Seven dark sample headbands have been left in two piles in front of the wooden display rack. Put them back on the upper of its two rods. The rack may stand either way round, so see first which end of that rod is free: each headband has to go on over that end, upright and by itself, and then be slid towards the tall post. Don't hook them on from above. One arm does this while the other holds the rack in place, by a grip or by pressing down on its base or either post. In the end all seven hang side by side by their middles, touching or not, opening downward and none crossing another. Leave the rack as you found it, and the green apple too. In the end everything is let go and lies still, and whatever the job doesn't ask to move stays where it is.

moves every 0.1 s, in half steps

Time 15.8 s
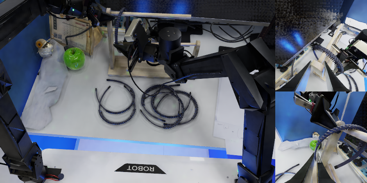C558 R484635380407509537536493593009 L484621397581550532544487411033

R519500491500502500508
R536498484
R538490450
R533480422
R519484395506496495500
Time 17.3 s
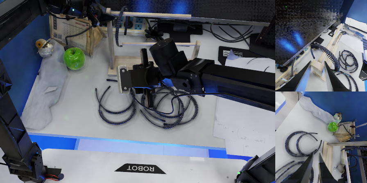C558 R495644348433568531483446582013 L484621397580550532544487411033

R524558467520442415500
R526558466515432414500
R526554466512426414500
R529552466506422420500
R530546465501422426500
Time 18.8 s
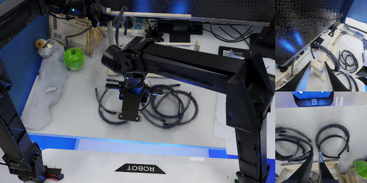C558 R500660339497600509401496514013 L484621397580550532544487411033

R509502492
R506502495
R503502497
hold
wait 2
R497518497504504499500
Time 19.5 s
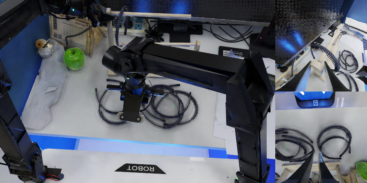C558 R501660339499600508401498514013 L484621397580550532544487411033

R496536496510508499500
R492550497517514501500
R487554501521516503500
R488546508517512504500
R488540513511508503500
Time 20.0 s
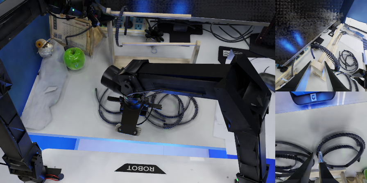C558 R500672336501599516402497521013 L484621397580550532544487411033

R494528514507504502500
R498516510
R497504508
R498504507
R498504507503502500486
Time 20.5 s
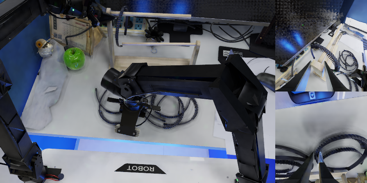C558 R500675337500598518402496522009 L484621397580550532544487411033

R498504507503502500486
R501504504501502499495
R503504503501500499495
R503488503501500499495
R503470503
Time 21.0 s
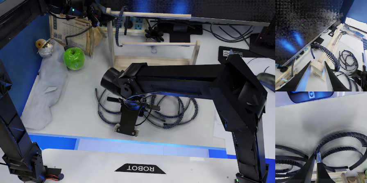C558 R500674338501598519403497522005 L484621397580550532544487411033

R507446496
R506428489
R508420485
R508424482
R509444484
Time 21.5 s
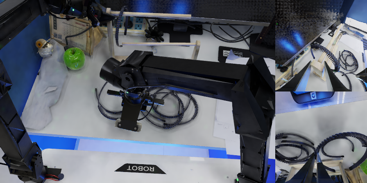C558 R502661336502598519403497522005 L484621397580550532544487411033

R506458486
R502474493
R499482496
R497486497
R497488497
R497488497
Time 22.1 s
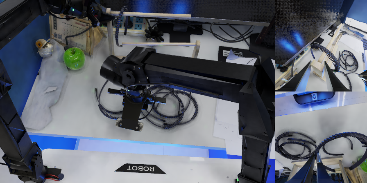C558 R503658335502598519403498522005 L484621397580550532544487411033

R497488497
R497490497
R497494497
R499496499
hold
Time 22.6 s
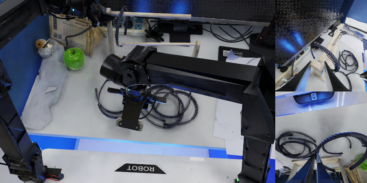C558 R503657335501598519403497522005 L484621397580550532544487411033

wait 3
R504494502497512508496
R511486503493524517496
R525472510488550535496
R533464513486568547496
R537454518481582557496
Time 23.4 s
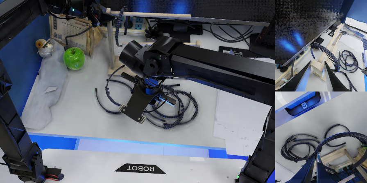C558 R508652336488598515414482548005 L484621397580550532544487411033

R536450519478586563496
R539446519474586569496
R540442521472584571496
R540438523470582575496
R541436525467578578496
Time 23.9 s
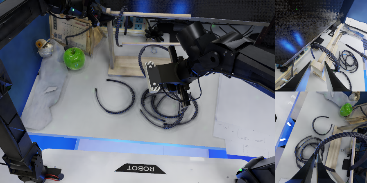C558 R521637342447582521488469594005 L484621397580550532544487411033

R545430527466572582496
R547424528466568584496
R554416530464560589496
R561410532464554594496
R569404538462538593496
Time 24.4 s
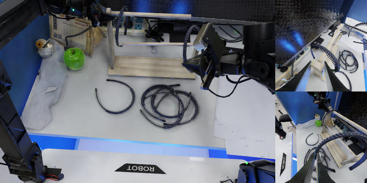C558 R537619349420544540549510587005 L484621397580550532544487411033

R571398541464526589496
R561412556469514573496
R550426568473506559496
R537448596479502543496
R526458613487500530496
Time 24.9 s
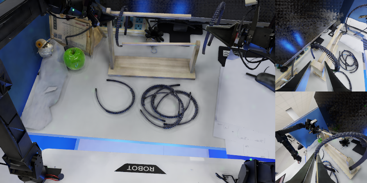C558 R550603366411511545543553573005 L484621397580550532544487411033

R506476618493494519496
R492488614496492514496
R464510562500486506496
R444530515503484503496
R441542491506488500496
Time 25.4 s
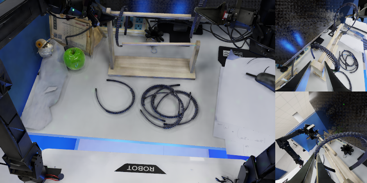C558 R543605382407506536532560574005 L484621397580550532544487411033

R451556487506496500496
R457558491
R456554493507502499496
R446550497517492495496
R439548498527484492496
